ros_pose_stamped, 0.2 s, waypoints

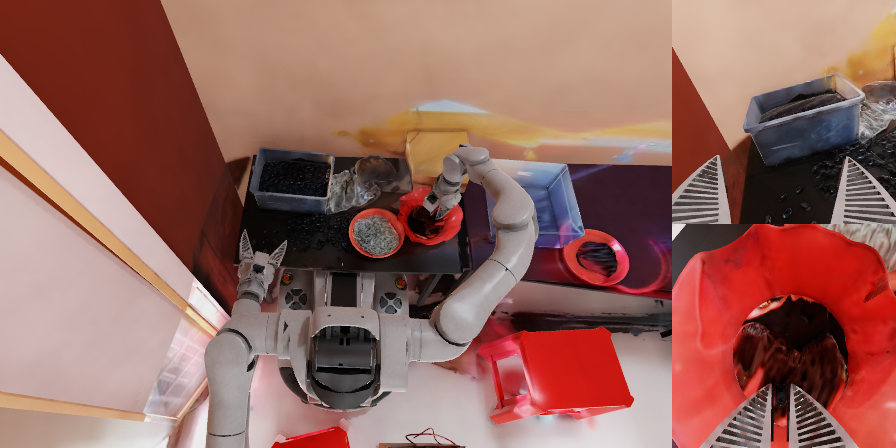R 561 -327 50, 0 -1 -100, 72 70 0, 15. L 362 256 202, 93 0 -38, -11 -95 -28, 119. Camera -185 7 1383, 46 2 -89, 5 -100 0
right_pose: {position: {x: 0.5606, y: -0.3267, z: 0.0497}, orientation: {x: 0.390, y: 0.921, z: -0.002, w: 0.002}}
right_gripper: {position: 0.0146}
left_pose: {position: {x: 0.3618, y: 0.2563, z: 0.2020}, orientation: {x: -0.819, y: 0.128, z: -0.552, w: 0.086}}
left_gripper: {position: 0.1189}

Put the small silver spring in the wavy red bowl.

right_pose: {position: {x: 0.5610, y: -0.3156, z: 0.0551}, orientation: {x: 0.382, y: 0.924, z: 0.001, w: 0.001}}
right_gripper: {position: 0.0163}
left_gripper: {position: 0.1187}
